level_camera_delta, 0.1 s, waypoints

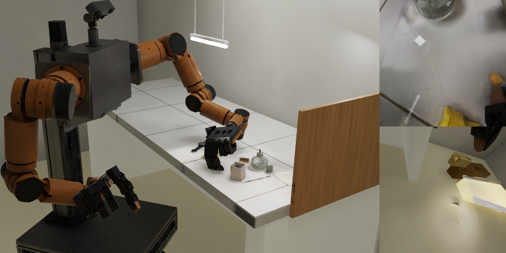R -207 735 1211, 72 64 -27, 35 0 94, 150, tips -94 -46 167, -184 -207 115, -160 -231 111, -37 -90 42, -19 -109 34. L 117 836 1795, 1 100 1, 15 1 -99, 49, tips -95 74 149, -107 129 150, -77 141 150, -37 91 43, -18 109 36. Camera 854, 0 34 94, 100 0 0

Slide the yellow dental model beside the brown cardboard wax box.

Ri501500501m500500500r500500499l500500500 L513500501500497500499t499499501i500500500r500500499l500500499
